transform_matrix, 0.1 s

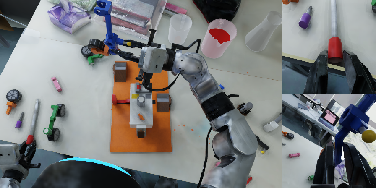R 348 55 285, 10 99 7, 79 -12 61, 10. L 131 320 9, 84 15 -52, 18 -98 0, 18. Camera 83 -44 682, 37 6 -93, 16 -99 0
right matrix: -0.610 0.787 0.095 0.348 0.005 -0.117 0.993 0.055 0.793 0.606 0.068 0.285; gripper: 0.010
left matrix: 0.512 0.178 0.840 0.131 0.093 -0.984 0.152 0.320 0.854 0.000 -0.521 0.009; gripper: 0.018

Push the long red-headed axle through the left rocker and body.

right matrix: -0.719 0.693 0.050 0.343 0.084 0.015 0.996 0.054 0.690 0.721 -0.069 0.273; gripper: 0.000
left matrix: 0.497 0.110 0.861 0.135 0.035 -0.994 0.107 0.318 0.867 -0.023 -0.498 0.030; gripper: 0.004
